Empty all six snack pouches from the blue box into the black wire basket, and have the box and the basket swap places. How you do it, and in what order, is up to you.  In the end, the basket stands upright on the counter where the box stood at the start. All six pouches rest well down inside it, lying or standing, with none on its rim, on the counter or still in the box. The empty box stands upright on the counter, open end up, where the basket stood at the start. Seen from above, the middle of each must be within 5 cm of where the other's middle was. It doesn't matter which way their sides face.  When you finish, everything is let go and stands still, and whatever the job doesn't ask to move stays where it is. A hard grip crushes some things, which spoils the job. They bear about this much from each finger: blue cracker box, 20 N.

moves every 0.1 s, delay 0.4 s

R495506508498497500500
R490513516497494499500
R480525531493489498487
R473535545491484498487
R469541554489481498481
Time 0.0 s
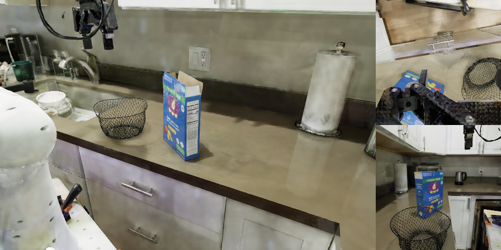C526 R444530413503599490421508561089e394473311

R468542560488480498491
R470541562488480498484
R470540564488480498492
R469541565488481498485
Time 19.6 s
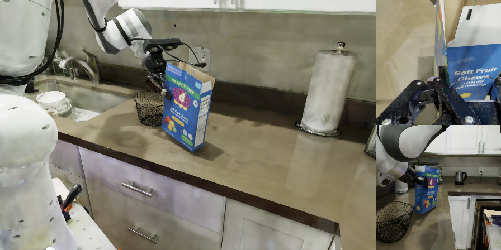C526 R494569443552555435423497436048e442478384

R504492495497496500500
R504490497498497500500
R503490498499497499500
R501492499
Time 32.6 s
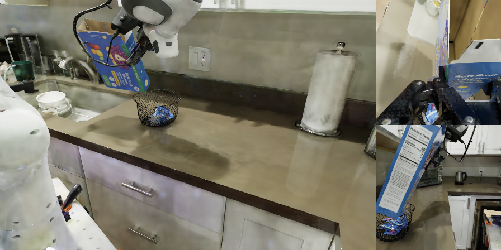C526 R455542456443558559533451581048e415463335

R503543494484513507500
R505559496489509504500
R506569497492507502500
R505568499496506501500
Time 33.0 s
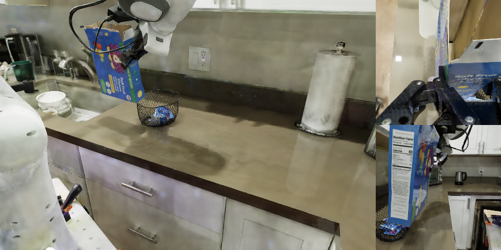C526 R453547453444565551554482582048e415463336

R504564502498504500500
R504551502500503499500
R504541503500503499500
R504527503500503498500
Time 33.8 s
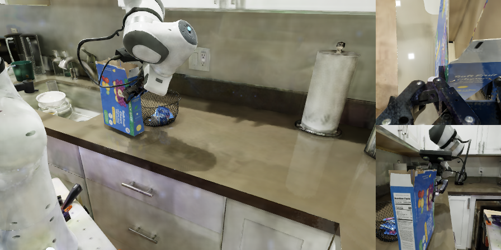C526 R454577452444568548559493580048e425462348

R502502501500503498500
R502502501500503498500
R502502501500503498500
R501502501500502498500
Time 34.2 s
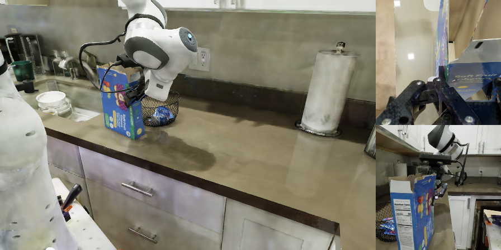C526 R454580452444567548559493580048e427463350

hold
hold
R500500497
R500500497
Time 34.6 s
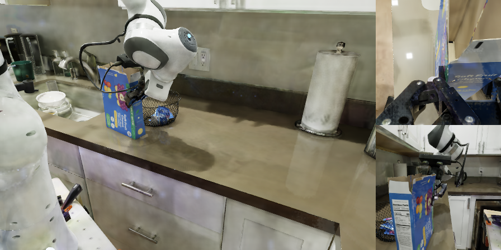C526 R454580453445568549561492579048e427463350

R501500497
R501500497
R501500498
hold
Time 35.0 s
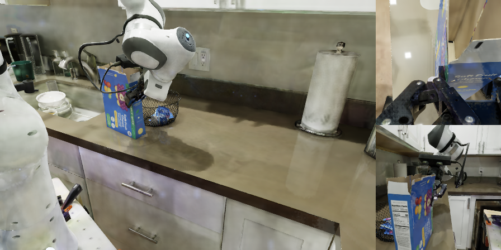C526 R454580453446568549561491579048e426463350

hold
hold
hold
R500500500500500500527
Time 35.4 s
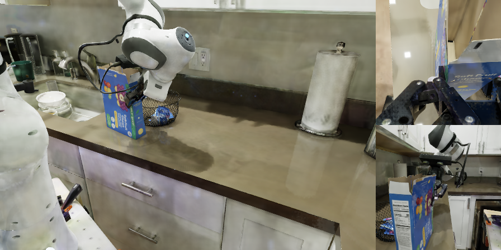C526 R454580452446568549561491579048e426463349

R500500500500500500527
R500500500500500500525
R500499500500500500515
R500499501500500500505
hold
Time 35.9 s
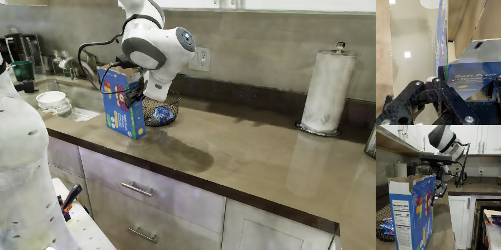C526 R454580452446568549561491579060e426463349

hold
hold
hold
hold
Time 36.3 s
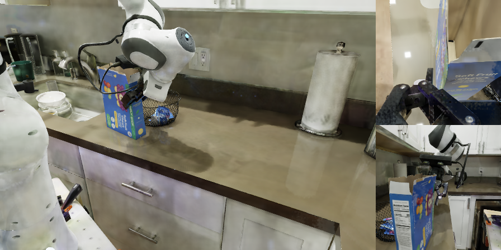C526 R454580452446568549561491578075e426463349

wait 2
R506491495497500497500
R512482489495500494500
R522470484493499490500
R529461481493497487500
R529468488497491487500
R524479496500485490500
R520492503503479493494
R519502508504475494494
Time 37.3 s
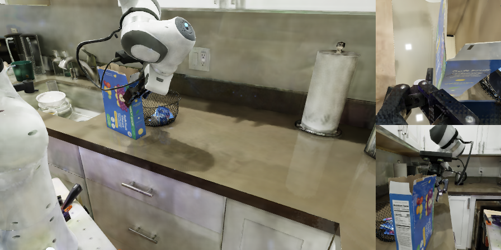C526 R458576450451574546559490580075e423462346

R521508511505472495492
R522511513505471496500
R523513514505471496494
R524514515505471496500
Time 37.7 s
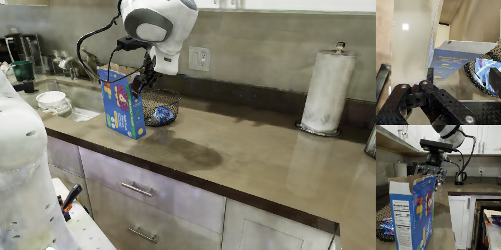C526 R464568449457581541547481587071e421462343

R524516515506471495491
R523517515506470495495
R523519514506470495490
R522520514505470495495
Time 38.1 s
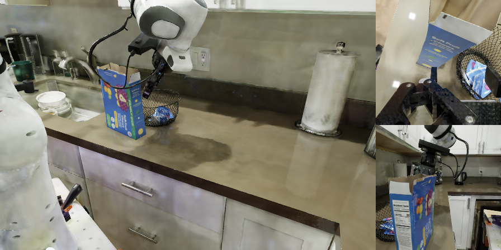C526 R470570452455582534521473594064e427463349

R520520513505472496491
R518520513504474497495
R513516511503479499495
R509513508502484500500
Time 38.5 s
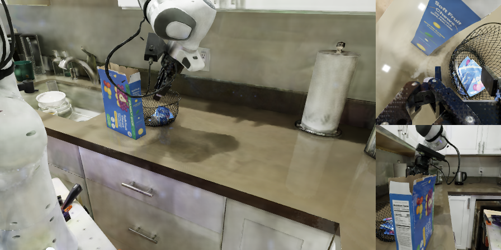C526 R476573456454585527493466594054e434465357

R505510505501489501500
R502507502500492502500
R501505500499494502500
R500504499499495502500
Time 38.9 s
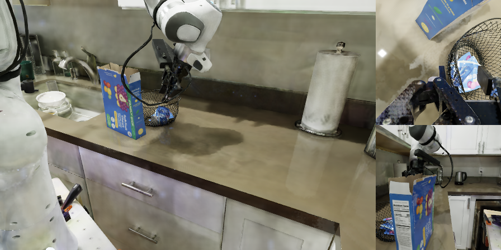C526 R481577460455586522471463588047e440467362

R500505499498496503500
R499505499498496503500
R500505500499497502500
R501504500
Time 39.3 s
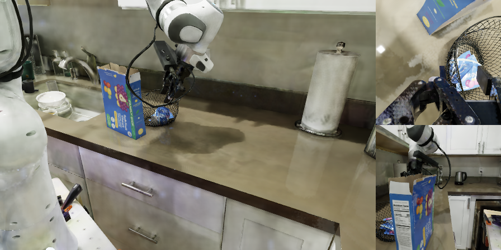C526 R482578461455587521467462586046e442468364

R501502500
hold
R501499499
R501498499
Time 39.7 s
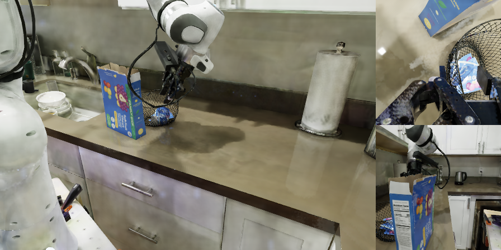C526 R481579461453586518465462586046e443469365

hold
hold
hold
hold
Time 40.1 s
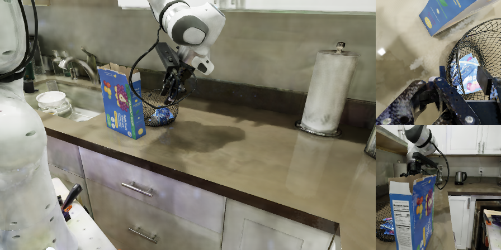C526 R482579461452586518465462586046e444469366

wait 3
R491512500
R483524502
R481528503
R480535505501502500500
R481536508502503500500
R482535509502503500500
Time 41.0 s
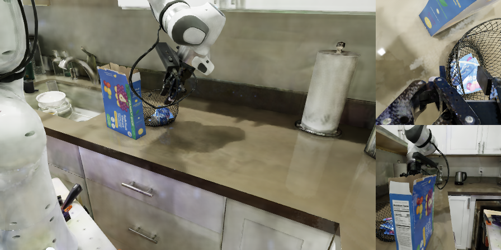C526 R480580461451586517464462586046e444469366

R487527509502503499500
R491521509502503499500
R494516509503503499500
R497512508503503499460
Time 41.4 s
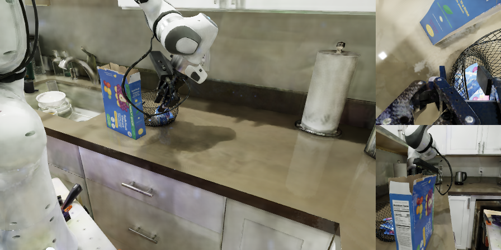C526 R475588460451586516464463586046e444470367

R498509507503502499460
R499508507502502499460
R499507507502502499468
R499507507502502499478
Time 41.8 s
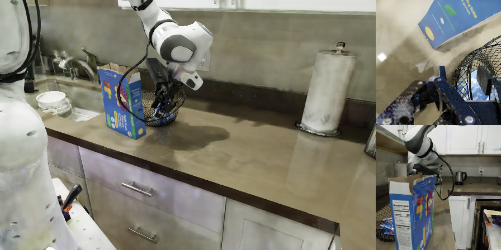C526 R472593461451585516465463586045e445471369

R499507507502502499488
R499507505502502499495
R499507503
R500507500
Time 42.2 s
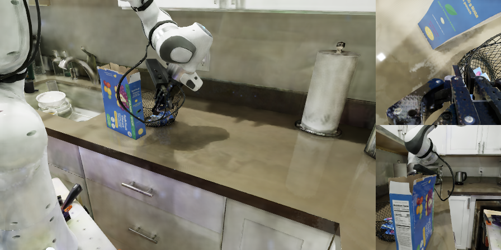C526 R472593461451585517465463586009e445471369

R500507498
R500506497
R500506497
R500506497
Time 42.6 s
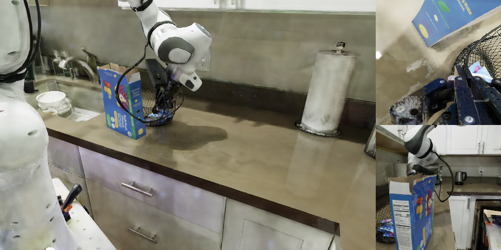C526 R472593463451585520466461586004e445471369

R500500497
R500494497
R500488497
R500482497
R500482497
R500483497
R501483497
R501483497
R501483497
R501483497
R500484496
R499487496
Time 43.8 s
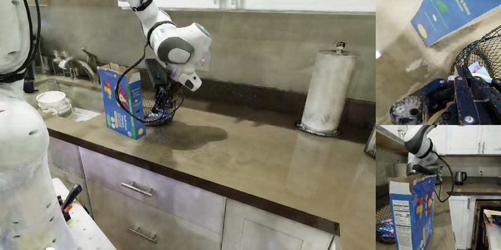C526 R472593464451585520466461585004e444471369

R498492496
R498497497
R498501498
R499503499
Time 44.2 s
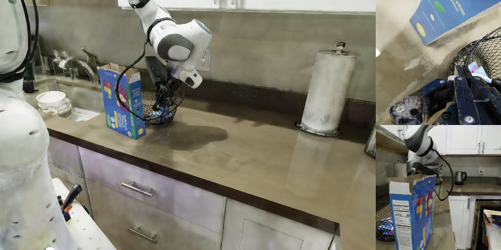C526 R472590464452585521466460585004e443470368

R500503500
R501502501
R501501502
R501501502
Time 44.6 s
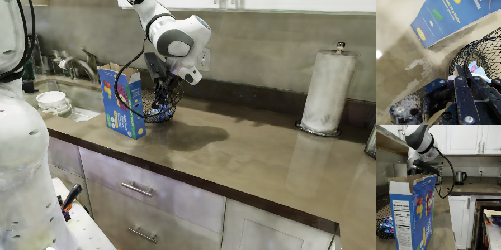C526 R472588463452586520466461586004e442469367

R501501502
R501501502
R501501502
R501501502
R511500495
R520499489
R538496476
R552493466
R557492456
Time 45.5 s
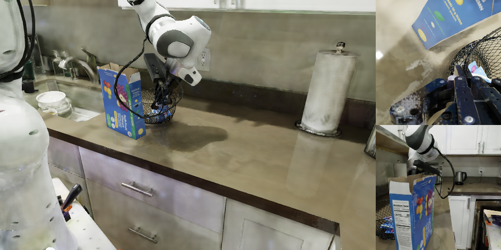C526 R472588462452586520466461586004e442469367

R556492450
R544494443
R533496439502497500496
R521496433502497500496
